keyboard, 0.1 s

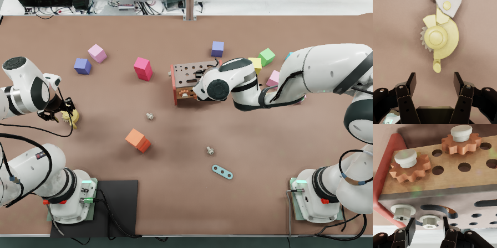R 108 874 582, 3 73 68, -100 2 2, 47. L -555 933 378, -4 99 -13, 86 10 50, 63. Camera 1040, 0 94 35, 100 0 0

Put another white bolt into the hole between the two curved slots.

R> d1 f2 x1 L> x1
